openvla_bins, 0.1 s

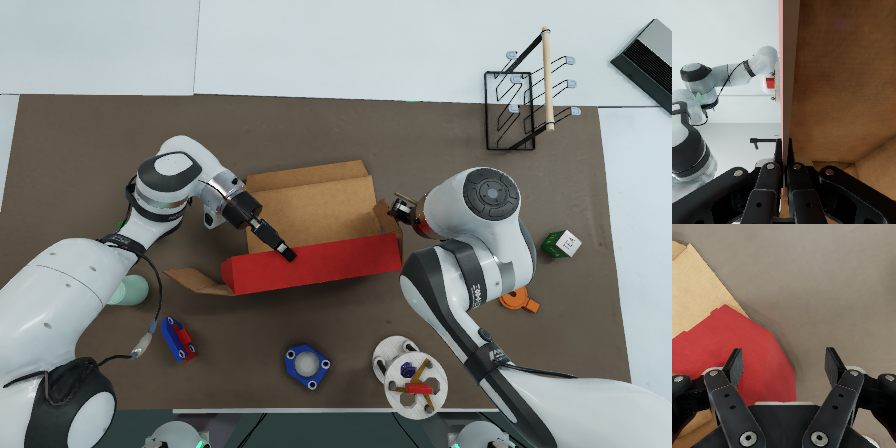R 171 4 755, -5 11 99, 89 46 0, 74. L -97 66 711, 73 68 -7, -3 14 99, 4. Camera 882, 2 -15 -99

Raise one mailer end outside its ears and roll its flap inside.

123 131 127 128 128 128 214 128 128 128 128 128 128 1
